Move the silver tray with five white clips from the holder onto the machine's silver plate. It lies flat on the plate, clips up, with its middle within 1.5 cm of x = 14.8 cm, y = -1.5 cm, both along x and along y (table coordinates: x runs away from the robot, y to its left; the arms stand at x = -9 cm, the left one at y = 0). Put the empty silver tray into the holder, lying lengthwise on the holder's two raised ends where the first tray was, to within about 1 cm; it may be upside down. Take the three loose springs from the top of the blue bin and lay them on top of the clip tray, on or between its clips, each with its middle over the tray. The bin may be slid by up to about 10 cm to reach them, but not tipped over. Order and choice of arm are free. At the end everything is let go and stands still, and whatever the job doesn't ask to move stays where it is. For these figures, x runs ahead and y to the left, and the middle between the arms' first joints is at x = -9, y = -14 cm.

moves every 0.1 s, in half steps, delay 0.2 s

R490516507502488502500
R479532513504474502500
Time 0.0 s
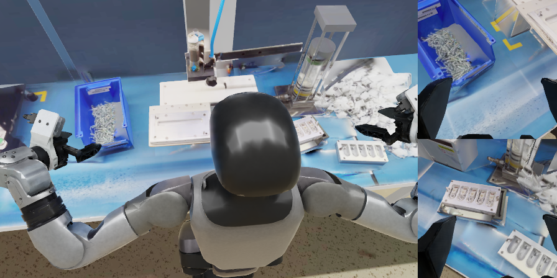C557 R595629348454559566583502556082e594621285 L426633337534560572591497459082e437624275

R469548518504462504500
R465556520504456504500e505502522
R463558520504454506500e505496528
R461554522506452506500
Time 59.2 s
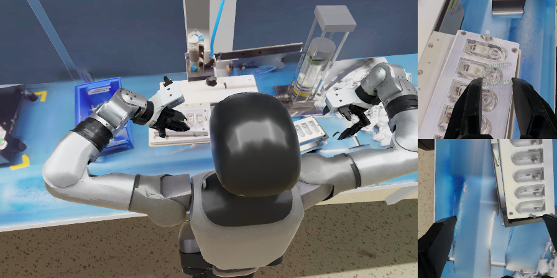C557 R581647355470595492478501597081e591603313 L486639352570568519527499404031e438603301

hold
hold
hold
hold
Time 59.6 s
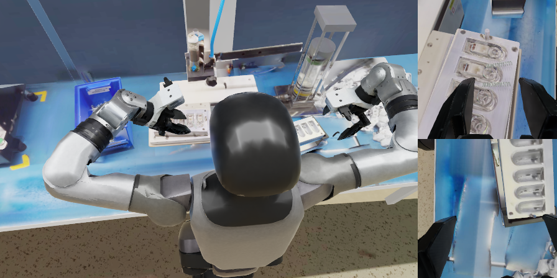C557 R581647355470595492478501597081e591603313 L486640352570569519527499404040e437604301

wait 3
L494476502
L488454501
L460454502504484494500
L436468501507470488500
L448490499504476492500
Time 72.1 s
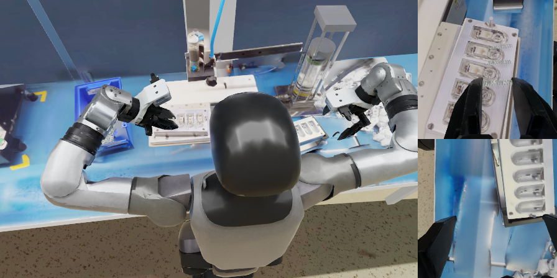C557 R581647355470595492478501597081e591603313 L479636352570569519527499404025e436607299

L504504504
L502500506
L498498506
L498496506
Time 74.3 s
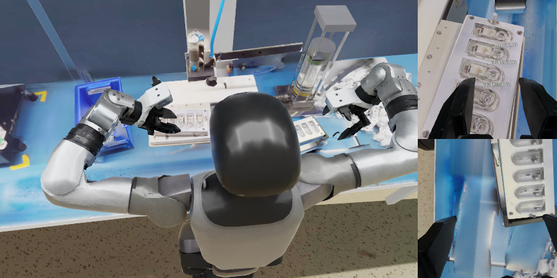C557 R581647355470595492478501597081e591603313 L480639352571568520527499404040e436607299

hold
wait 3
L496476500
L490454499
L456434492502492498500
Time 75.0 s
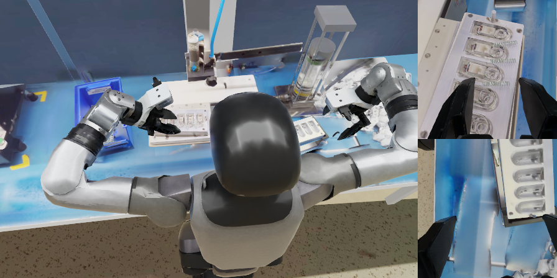C557 R581647355470595492478501597081e591603313 L480639352570569518526499404040e436608299

L425428484502486496500
L431448486500486496500
L454472492498490500500
L476486495500494500500
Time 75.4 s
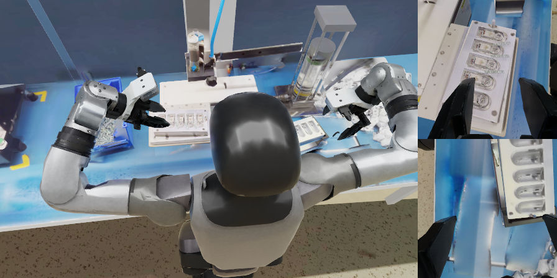C557 R581647355470595492478501597081e591603313 L470628350570567523532499405040e435610297

L482488495
L486490497
L486490497500496500500
L488490497
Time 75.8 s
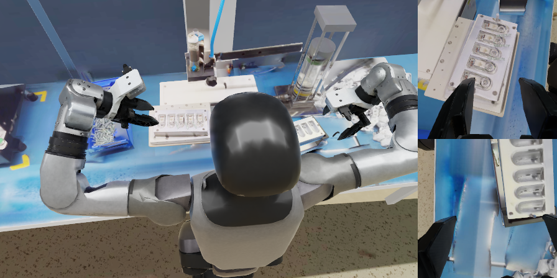C557 R581647355470595492478501597081e591603313 L467626349570568524533499406040e434611296

L488490497
L490492499502496498500
L494496500
L496496500
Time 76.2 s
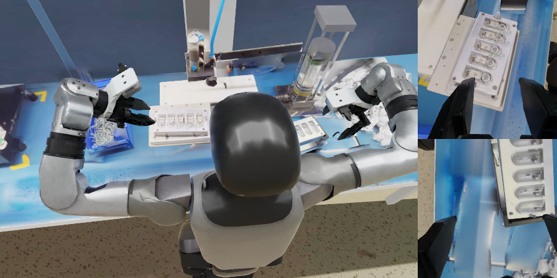C557 R581647355470595492478501597081e591603313 L465625349569568525535500406040e434611296

hold
hold
hold
hold
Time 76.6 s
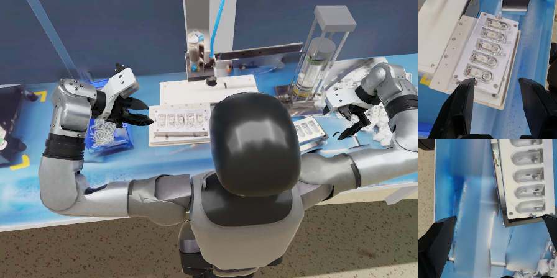C557 R581647355470595492478501597081e591603313 L465625349569567526535500406040e434612296

hold
hold
hold
hold
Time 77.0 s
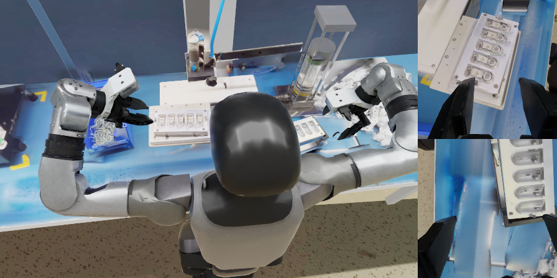C557 R581647355470595492478501597081e591603313 L465624349569567526536500407040e434612296

hold
hold
hold
hold
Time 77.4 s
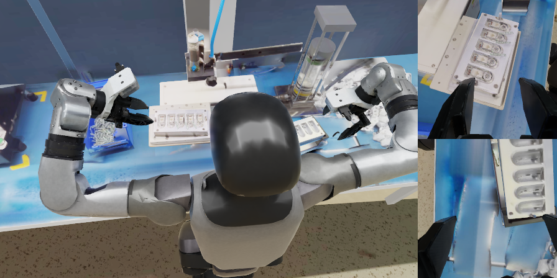C557 R581647355470595492478501597081e591603313 L465624349569567526536500407040e434612296

hold
hold
hold
hold
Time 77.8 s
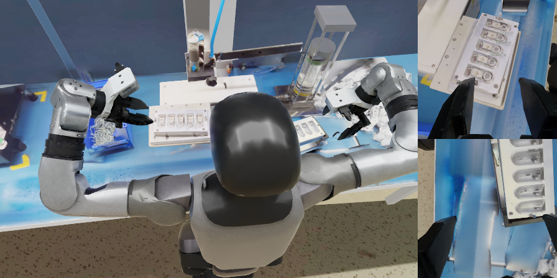C557 R581647355470595492478501597081e591603313 L465624349569567526536500407040e434612296

done
